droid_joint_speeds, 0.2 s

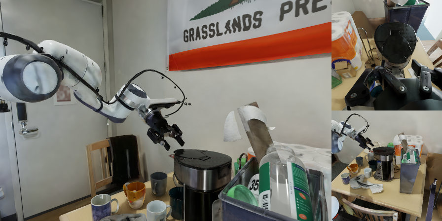R joints 22 45 -1 -66 -53 85 -62, 702 38 324, 1 -85 -53, -100 -1 -1, 68. Camera 252 -466 540, 62 78 -12, 78 -62 0

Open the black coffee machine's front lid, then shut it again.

[-0.01, 0.01, -0.03, -0.05, -0.01, 0.03, 0.04, 0.22]
